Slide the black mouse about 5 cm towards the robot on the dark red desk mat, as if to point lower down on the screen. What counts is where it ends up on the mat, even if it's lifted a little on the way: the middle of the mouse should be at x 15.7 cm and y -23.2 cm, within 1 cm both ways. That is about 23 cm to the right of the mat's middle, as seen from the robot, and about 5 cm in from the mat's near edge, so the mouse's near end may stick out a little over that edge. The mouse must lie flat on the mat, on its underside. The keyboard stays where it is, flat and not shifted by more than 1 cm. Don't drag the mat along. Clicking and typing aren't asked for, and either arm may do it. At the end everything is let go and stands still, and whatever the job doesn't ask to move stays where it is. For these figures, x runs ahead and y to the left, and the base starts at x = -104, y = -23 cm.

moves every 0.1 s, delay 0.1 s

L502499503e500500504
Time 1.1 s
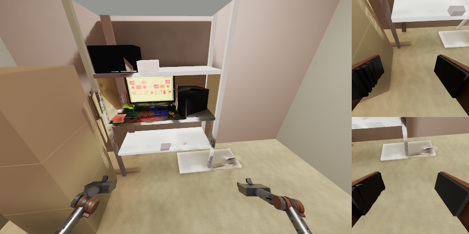C527 R614701378498568573600502500072e618654247 L382696382498565576600500503072e380653250 E500528

R499498501 L506497510498499499500e500499514
R499498501 L515493519496497497500e501498528
L522486528495496496500e503496541
L526478534494495495500e504492552
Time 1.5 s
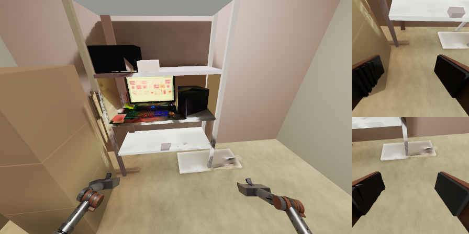C527 R614701378498568573600502500072e618654247 L388694387498568573600495507072e382652258 E500528

L528470538494493496500e505487560
L526460540494492497500e506480566
L521451539494490499500e506473569
L514442536495487501500e506466570
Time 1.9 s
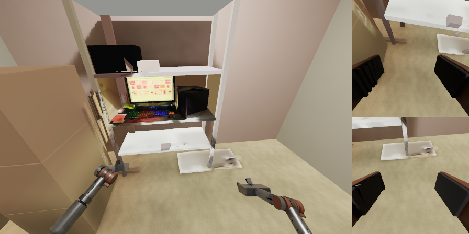C527 R614701378498568573600502500072e618654247 L400682402495576565597489520072e384646282 E500528

L507433533496485503500e506459568
L499426528498483505500e506453564
L492421522500481506500e505450557
L486421515502481506500e504449549
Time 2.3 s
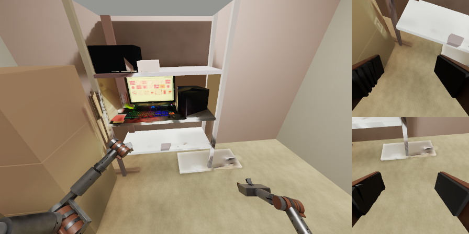C527 R614701378498568573600502500072e618654246 L403655413477579557590494544072e387629309 E500528

L483423509503481506500e502451541
L482430504504482506500e502454533
L483440500504485506500e501461525
L486455498503488505500e500471517
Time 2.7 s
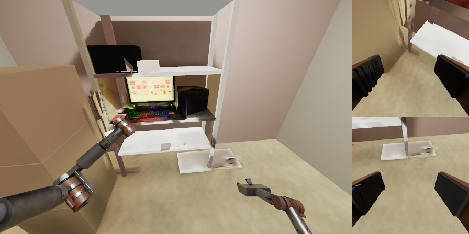C527 R614701378498568573600502500072e618654246 L397626416457575551575498566072e389611325 E500528

L490472499502493503500e499482510
L494488499e498493503
L496497499
L496499499
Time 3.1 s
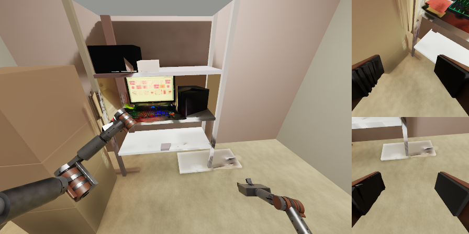C527 R614701378498568573600502500072e618654246 L395616416451572549569498572072e390603329 E500528

L496499499
L496499499
L496499499
L497500500
L498500500
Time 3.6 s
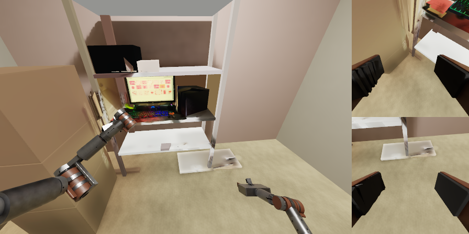C527 R614701378498568573600502500072e618654247 L394616416450572549569499573072e389603330 E500528

hold
B505498496
B509497493
B514495491
B518494490
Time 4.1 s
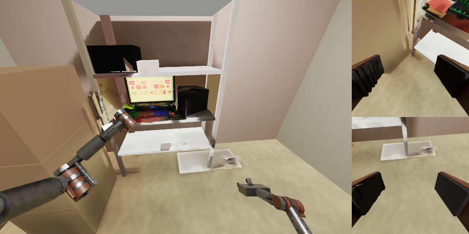C527 R615701378499568573600502500072e619654247 L395616417450572549569499572072e390603331 E500528

B519493489
B519493488
B519493488
B519493488
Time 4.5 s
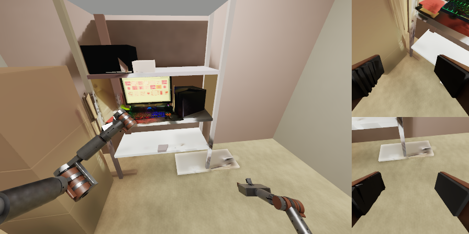C528 R619704382498568573600502501072e624657251 L398618418450572548568499573072e395606332 E500528

B519493488
B519492488
B519492488
B519492488
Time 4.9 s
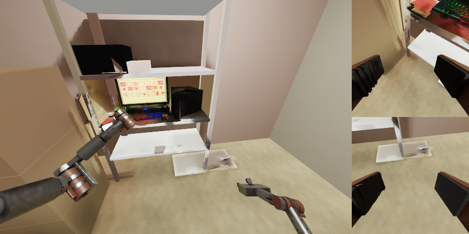C528 R614705379498568573600502500072e618657248 L394619417450572549569499573072e389606331 E500528

B519493489
B519493488
B519493488
B519493488
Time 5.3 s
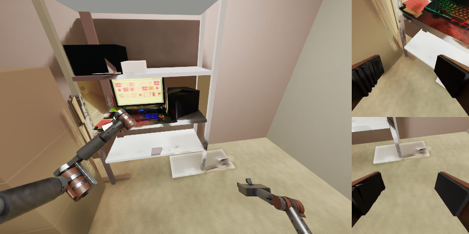C528 R612703379499568573600502500072e617656248 L393618418450572549569499573072e388605332 E500528

B519493488
B519493488
B519493488
B519493489
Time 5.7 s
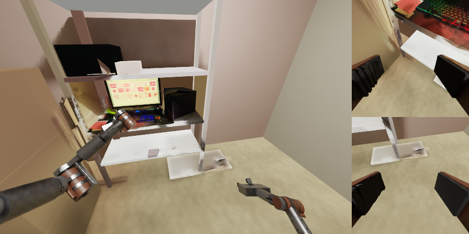C527 R617702381498568573600502500072e622655250 L397617419450572548569499573072e393604332 E500528

B519493488
B519493488
B519493488
B520493488
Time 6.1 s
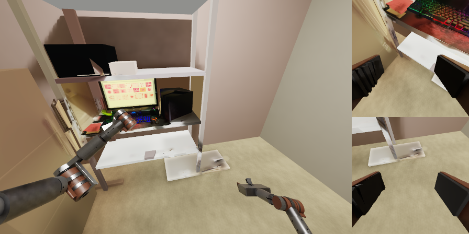C528 R610703379498568573600502500072e614655248 L390617417450572548569499573072e385605330 E500528

B520493488
B520493489
B519493488
B519493488
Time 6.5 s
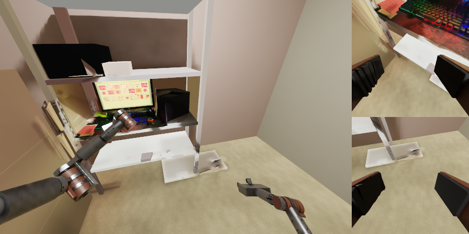C528 R614703379499568573600502499072e617656248 L394618419450572549569499572072e389605333 E500528

B519493488
B519493488
B519493488
B519493488
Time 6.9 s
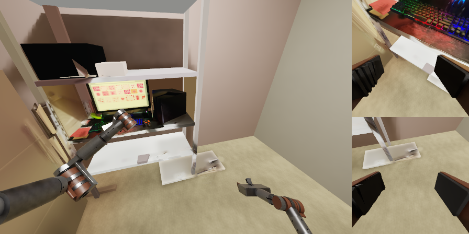C528 R617704380498568573600502500072e622656249 L397618418450572548569499573072e392605332 E500528

B519493489
B519493488
B519493488
B519493488
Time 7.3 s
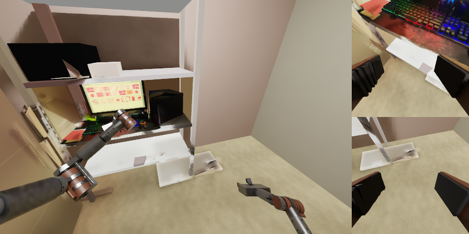C528 R615704378498568573600502500072e620656247 L395618416450572548569499573072e391606330 E500528

B519493488
B520493488
B520493488
B520493488
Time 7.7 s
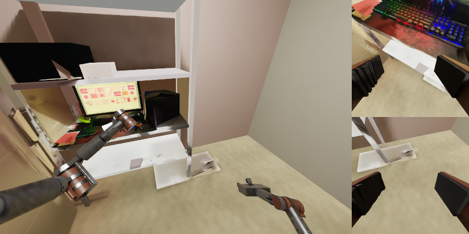C528 R614705379498568573600502500072e619658248 L394620416450572548568499573072e390607330 E500528

B519493489
B519493489
B519493488
B519493488
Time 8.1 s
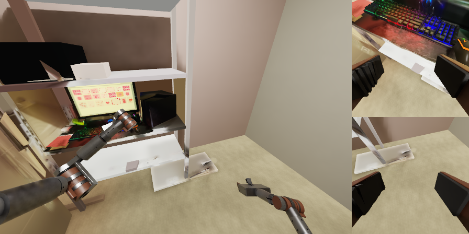C528 R615707377499568573600502499072e619659245 L395621416450572549569499572072e390609330 E500528

B519493488
B519493488
B519493488
B520493488
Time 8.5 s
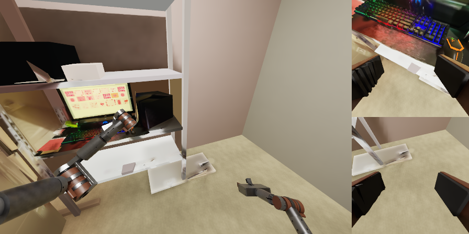C528 R612702384498568573600502500072e617655253 L392616422450572548569499573072e387604335 E500528

B520493488
B520493488
B519493489
B519493489
